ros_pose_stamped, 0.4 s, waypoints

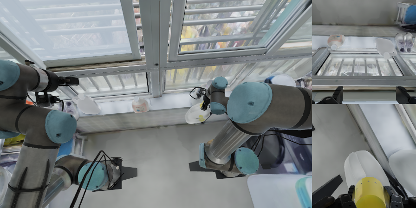R 393 -307 324, 1 2 -100, 88 -48 0, 53. L 370 418 773, 45 2 -89, -2 100 1, 88. Camera -7 56 1339, 40 -2 -92, -9 -100 -1
right_pose: {position: {x: 0.3927, y: -0.3070, z: 0.3240}, orientation: {x: -0.861, y: -0.509, z: -0.007, w: 0.004}}
right_gripper: {position: 0.0527}
left_pose: {position: {x: 0.3703, y: 0.4178, z: 0.7730}, orientation: {x: -0.009, y: 0.972, z: 0.008, w: 0.234}}
left_gripper: {position: 0.0876}

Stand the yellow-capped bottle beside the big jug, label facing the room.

right_pose: {position: {x: 0.4609, y: -0.2089, z: 0.3195}, orientation: {x: -0.868, y: -0.497, z: 0.001, w: 0.000}}
right_gripper: {position: 0.0128}
